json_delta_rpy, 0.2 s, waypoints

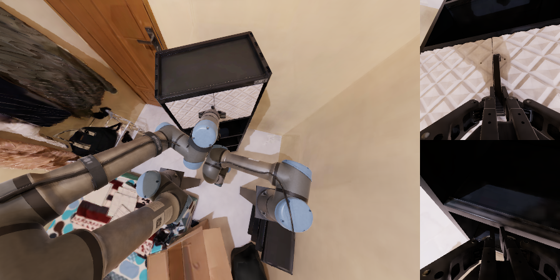R 354 168 303, 53 45 -72, 64 -77 -1, 11. L 405 75 1058, 70 8 -71, -12 99 0, 13. Camera 71 -20 1598, 31 15 -94, 18 -98 -10

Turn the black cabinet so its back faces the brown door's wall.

{"right": {"position": {"x": 6.2, "y": 9.6, "z": -0.1}, "rotation": {"roll": 0.0, "pitch": 0.0, "yaw": 0.7}, "grip": 0.13}, "left": {"position": {"x": 4.7, "y": 7.2, "z": 0.9}, "rotation": {"roll": -0.3, "pitch": 0.0, "yaw": -0.5}, "grip": 0.00}}
